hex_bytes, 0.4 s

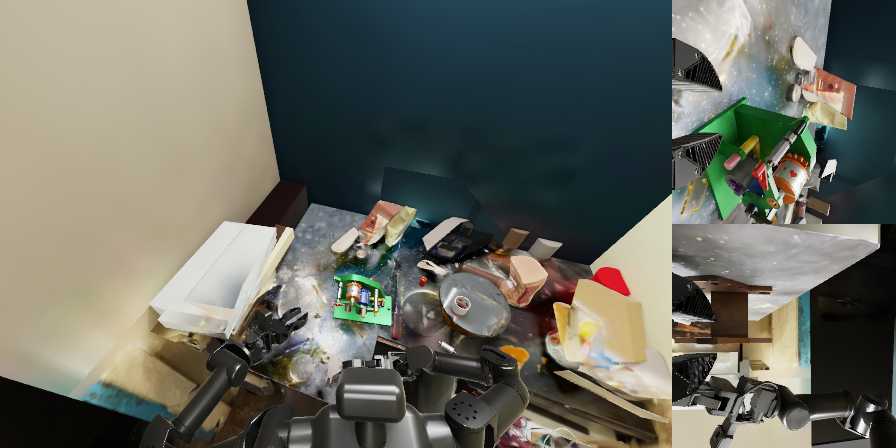R 31 1134 334, -100 0 -1, 0 -100 -1, 28. L -147 1047 512, 64 32 70, 77 -22 -60, 37. Camera 1192, 0 71 70, 100 0 0

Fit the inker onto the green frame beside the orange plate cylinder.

7FE801876800800800BD0800800800800800800A6A
